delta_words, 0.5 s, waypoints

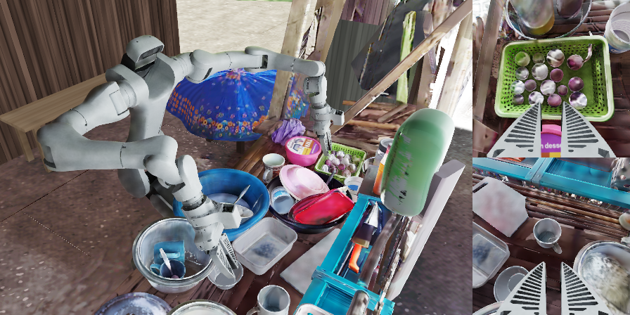R -13 877 728, 39 91 -15, -23 -6 -97, 27. L 422 994 1509, 27 96 -3, -44 10 -89, 38. Base. Camera 1080, 0 56 83, 100 0 0

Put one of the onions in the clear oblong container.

R right 0 tipaway 0 open 1 L right 9 down 60 near 5 ccw 1 open 2 B500500500
